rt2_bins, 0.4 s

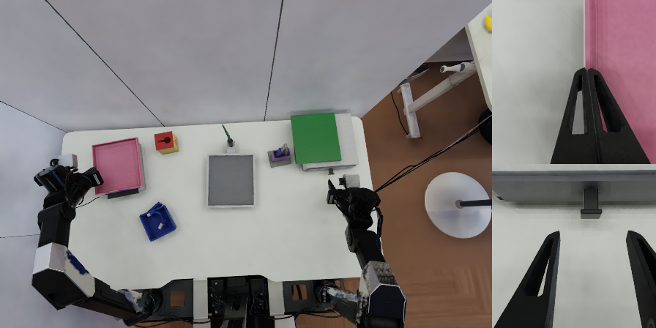R 388 -370 81, 74 1 -67, 1 -100 0, 46. L 474 472 100, 64 10 -76, 14 -99 -1, 3. Camera 286 -58 960, 20 0 -98, -5 -100 -1

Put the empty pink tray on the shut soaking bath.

0 128 128 128 128 128 128 137 128 128 120 128 128 128 255
